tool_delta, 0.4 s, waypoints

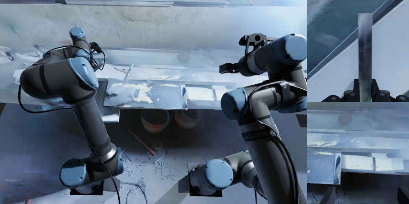R 328 598 462, -1 88 48, 100 1 1, 87. L -409 981 773, 0 100 0, 72 0 -70, 19. Camera 1033, 0 88 47, 100 0 0

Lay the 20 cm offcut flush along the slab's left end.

R500500500500500500501 L498511451499500493481
